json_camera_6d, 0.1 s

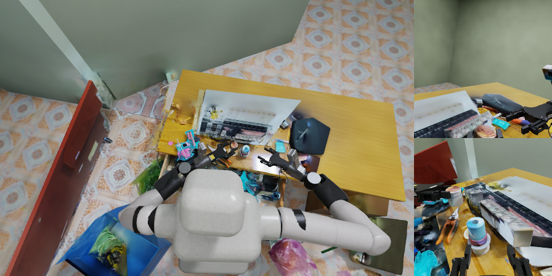R 293 82 1124, -76 -45 47, 64 -65 41, 54. L 130 42 1102, 87 -46 16, 47 71 -52, 37. Camera 1289, -2 -39 -92
{"right": {"position": [0.293, 0.082, 1.124], "rotation": [-0.126, -0.608, -0.784, 0.638, -0.655, 0.405], "gripper": 0.054}, "left": {"position": [0.130, 0.042, 1.102], "rotation": [-0.126, -0.526, -0.841, 0.473, 0.713, -0.517], "gripper": 0.037}}

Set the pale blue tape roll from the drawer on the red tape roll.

{"right": {"position": [0.327, 0.097, 1.120], "rotation": [-0.297, -0.586, -0.754, 0.591, -0.733, 0.337], "gripper": 0.055}, "left": {"position": [0.181, 0.043, 1.107], "rotation": [-0.169, -0.525, -0.834, 0.417, 0.729, -0.543], "gripper": 0.019}}
